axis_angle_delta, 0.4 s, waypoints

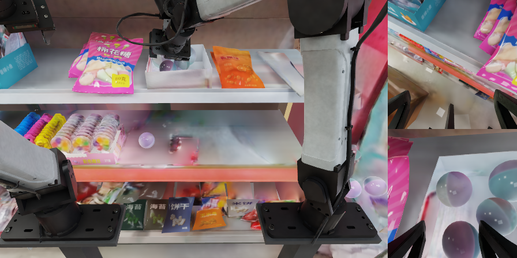R 432 75 364, 73 31 -61, 24 -95 -19, 63. L 215 338 465, 53 30 -79, 50 -87 0, 98. Camera -249 2 598, 80 -2 -60, -1 -100 1

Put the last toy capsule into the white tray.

right position: 0.1 0.0 0.8; rotation: 0.47 -0.88 0.04 2.3; gripper: 6.2
left position: 0.0 0.0 0.0; rotation: 1.00 -0.08 0.02 0.1; gripper: 9.8
